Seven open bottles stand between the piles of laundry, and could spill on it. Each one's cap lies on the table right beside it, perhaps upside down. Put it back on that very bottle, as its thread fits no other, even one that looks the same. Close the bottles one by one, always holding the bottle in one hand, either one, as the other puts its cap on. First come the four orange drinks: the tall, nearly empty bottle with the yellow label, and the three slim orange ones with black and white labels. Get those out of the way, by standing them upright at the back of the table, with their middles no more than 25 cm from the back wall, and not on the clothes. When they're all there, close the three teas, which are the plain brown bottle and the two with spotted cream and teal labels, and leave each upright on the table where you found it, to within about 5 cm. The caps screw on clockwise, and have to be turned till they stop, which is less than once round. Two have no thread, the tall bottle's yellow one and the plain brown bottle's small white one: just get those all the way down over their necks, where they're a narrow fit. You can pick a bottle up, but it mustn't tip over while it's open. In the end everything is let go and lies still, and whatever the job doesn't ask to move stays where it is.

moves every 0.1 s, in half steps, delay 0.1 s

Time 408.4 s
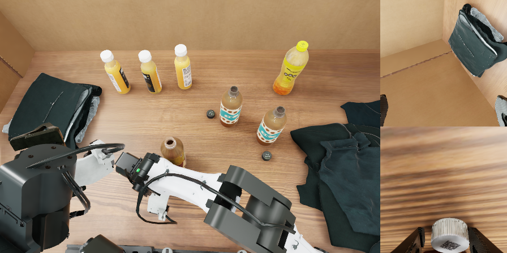C563 R472686291509597523403503523039 L428599289460548578504586449091

R496498502500500502493
R496498500500500502490
R496498500500500500492
R498498500500500500493
R496498500500500500493
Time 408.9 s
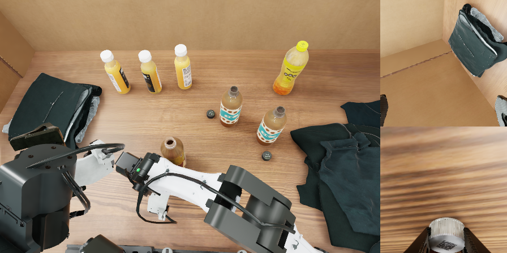C563 R472686291508597523403503523028 L428599289460548578504586449091

R496476494500500500493
R495452488500500502504
R507432474502498506500
R514414459503498512500
R543390448505518520500
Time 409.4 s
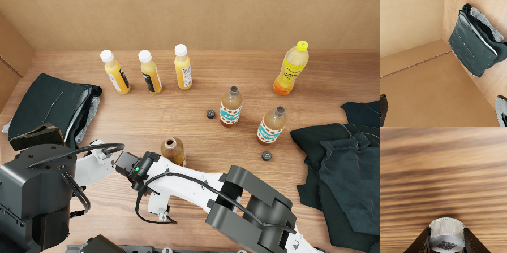C563 R474682290509597522403504523028 L428599289460548578504586449091

R567384436503538526500
R579396452502566528500
R579410474498586530500
R572426496496600530500
R575434514492608529500
